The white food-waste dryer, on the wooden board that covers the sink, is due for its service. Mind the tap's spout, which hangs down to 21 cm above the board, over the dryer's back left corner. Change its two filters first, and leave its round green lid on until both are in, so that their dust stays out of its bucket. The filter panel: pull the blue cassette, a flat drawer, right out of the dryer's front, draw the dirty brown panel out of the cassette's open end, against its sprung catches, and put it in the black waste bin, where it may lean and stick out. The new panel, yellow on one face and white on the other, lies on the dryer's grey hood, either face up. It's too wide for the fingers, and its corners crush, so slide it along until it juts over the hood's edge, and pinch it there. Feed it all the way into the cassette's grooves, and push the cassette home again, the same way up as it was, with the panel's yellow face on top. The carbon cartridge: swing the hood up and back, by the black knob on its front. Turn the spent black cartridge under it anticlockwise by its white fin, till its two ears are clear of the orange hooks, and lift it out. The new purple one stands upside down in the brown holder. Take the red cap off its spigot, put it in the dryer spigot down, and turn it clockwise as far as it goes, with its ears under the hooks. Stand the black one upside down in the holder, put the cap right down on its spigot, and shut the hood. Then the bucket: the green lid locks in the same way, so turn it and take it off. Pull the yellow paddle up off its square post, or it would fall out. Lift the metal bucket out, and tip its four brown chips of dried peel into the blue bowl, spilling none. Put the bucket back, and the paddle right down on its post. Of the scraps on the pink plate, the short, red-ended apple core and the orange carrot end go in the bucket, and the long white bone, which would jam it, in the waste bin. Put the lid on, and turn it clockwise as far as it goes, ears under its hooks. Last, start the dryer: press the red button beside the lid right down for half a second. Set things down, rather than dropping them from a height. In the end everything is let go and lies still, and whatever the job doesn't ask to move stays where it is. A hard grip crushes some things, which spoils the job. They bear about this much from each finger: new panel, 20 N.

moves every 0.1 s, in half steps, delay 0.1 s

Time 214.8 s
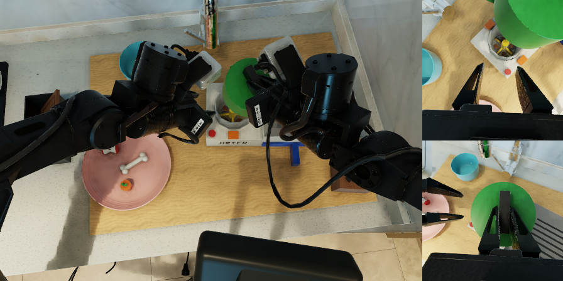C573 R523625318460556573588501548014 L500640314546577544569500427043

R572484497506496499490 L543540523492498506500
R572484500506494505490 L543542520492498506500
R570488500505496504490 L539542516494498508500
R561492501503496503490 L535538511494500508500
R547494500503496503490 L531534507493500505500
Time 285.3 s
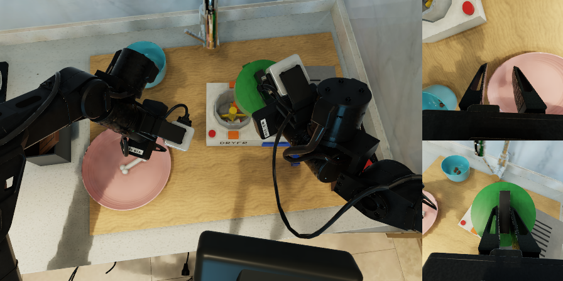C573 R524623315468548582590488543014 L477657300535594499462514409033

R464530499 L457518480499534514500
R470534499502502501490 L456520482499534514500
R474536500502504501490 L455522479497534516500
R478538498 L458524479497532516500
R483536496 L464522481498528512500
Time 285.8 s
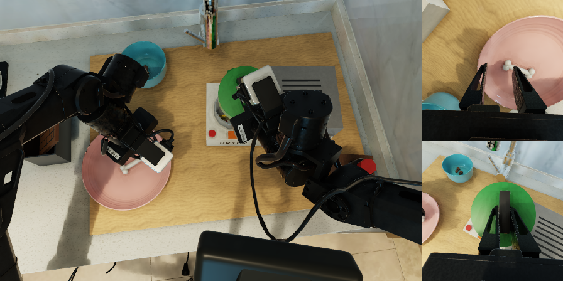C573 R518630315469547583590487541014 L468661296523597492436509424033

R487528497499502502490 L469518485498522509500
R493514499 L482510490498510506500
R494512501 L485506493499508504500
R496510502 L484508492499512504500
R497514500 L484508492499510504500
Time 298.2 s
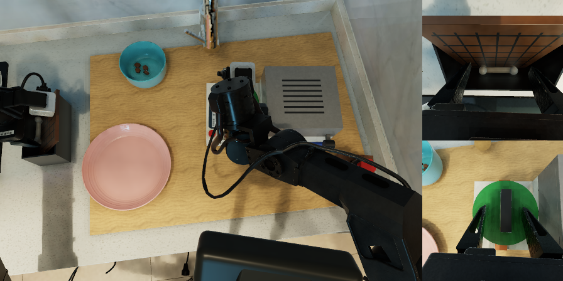C573 R515651321499569572600503498049 L405666311518598501510499401081

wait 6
L500470500
L500440500
L510430500502496501500
L520430504503494500500
L545448498503488497500
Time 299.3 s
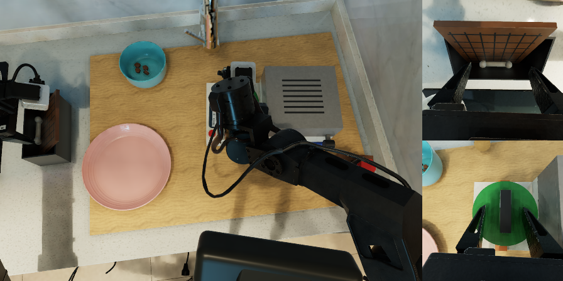C573 R515651321499569573600503498050 L407655311518598500513497401081

L565464499502482494500
R500482490498498499500 L578474494502484491500
R501466480 L576478495505486491500
R507456475500496500500 L576482495506486492500
R510450472 L578484494505488494500
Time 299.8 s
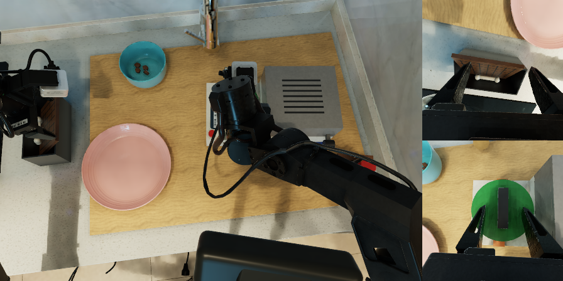C573 R516648319500570572600502499050 L422650311523597505529498404081

R521462471500498497500 L578488494507490495500
R528468472 L578492494508492496500
R533474473501498498500 L578494494507494498500
R537476474503498497500 L578496494507496498500
R538478472503496497500 L578498494504496498500
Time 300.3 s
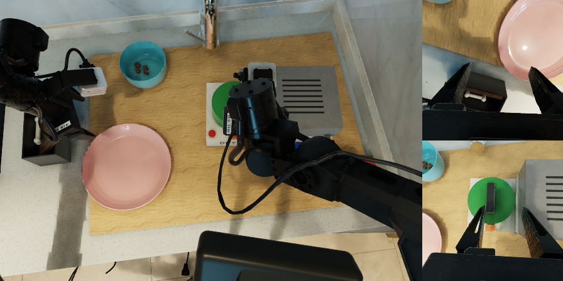C573 R522639313499569572600502500050 L441649310525596512539501408081

R540482473 L576502492503498500500
R541482472 L578504494503500500500
R543482473501496498500 L578506494501498498500
R540484473 L578508494
R543486473503496500500 L576510495500498500500
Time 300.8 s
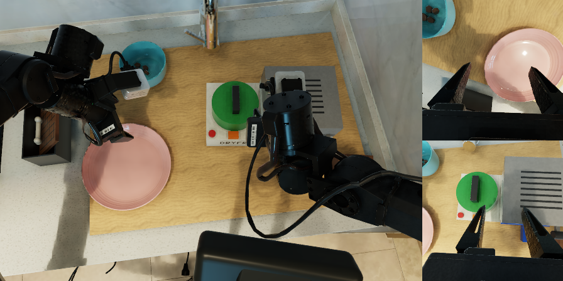C573 R531634307499568574600500502050 L459649309524596515543503410081

R543488473 L576514495500496500500
R544488471500496500500 L579514495500494497500
R543488473 L579514495500492497500
R544488474501496498500 L578514497501492496500
R544488474 L578514497501492496500
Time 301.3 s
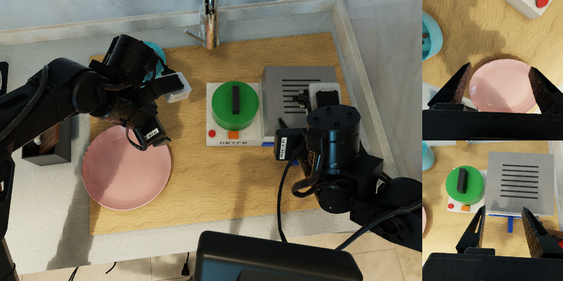C573 R541631301496567574600501504050 L477651308524595517550503413081

R546490473502498501500 L578514497501488496500
R540490476 L575514497502488494500
R535490479 L563514495501492496500
R527492483501498498500 L549512497501494496500
R516496490 L528508500
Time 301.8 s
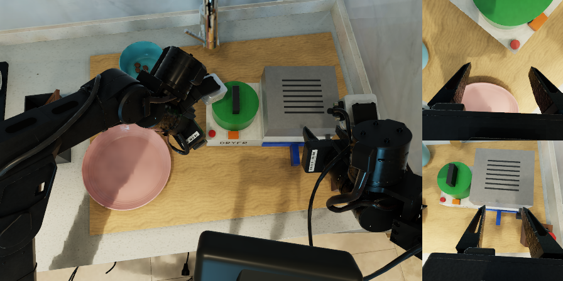C573 R551628296495566575600501505050 L495653307527594522559502420081

R513498490500496500500 L523508501501496498500
R513498490503496500500 L523506501501494498500
R516496490 L527504499500496497500
R512496492 L521504499500496497500
R508498494 L518506500
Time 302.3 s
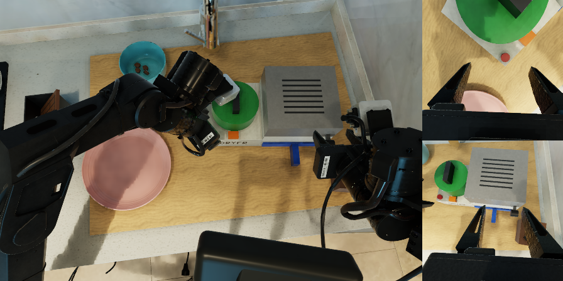C573 R554627294494565576600501507050 L499654307528593523562501422081

R508498494501496498500 L517506498500496500500
R509498492 L518504500
R511498493 L518504500501498498500
R507498495 L511504499
L503504500
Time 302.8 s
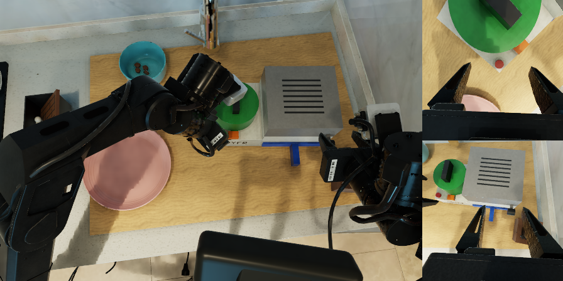C573 R556627293494564576600500508050 L503655307528593524565500424081

hold
hold
hold
hold
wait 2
L500504500500500500460
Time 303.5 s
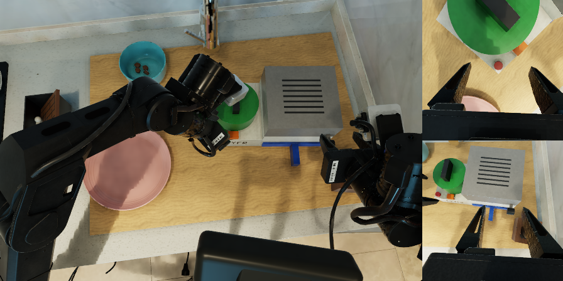C573 R556627293494565576600500508050 L504655307529593525565500424081

L500510500500500500460
L500512497499500502460
L500514497497500500460
L500514497497500500466
L498516499499500502483
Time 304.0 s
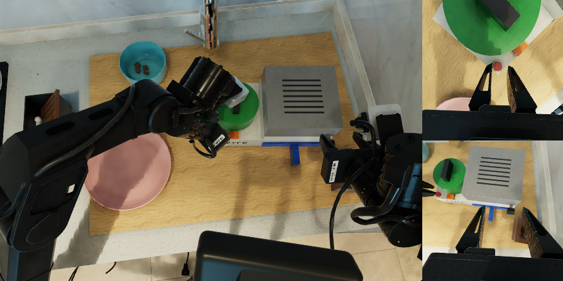C573 R556627293494565576600500508050 L504657307528593524565500424000

L498520499
L498522499
L497520500
L498516499
L500516500
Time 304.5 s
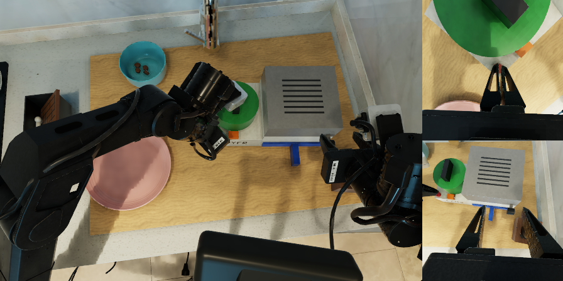C573 R556627293493565576600500508050 L504661307528593524565500424000

L498518499
L498520499
L497518497
L497514497
L497514497
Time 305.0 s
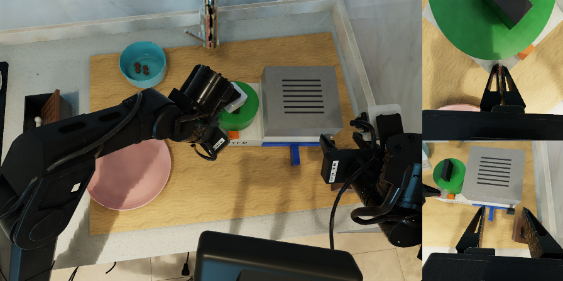C573 R556627293493565576600500508050 L504662307529592525565500424000

L497514497
L495514496
L495514496
L495512496
L495512496
L495512496
L498512496
L498512496
L497512497
L497512497
L498512496
L497512495
L495488496497500500540
L495462496497500500540
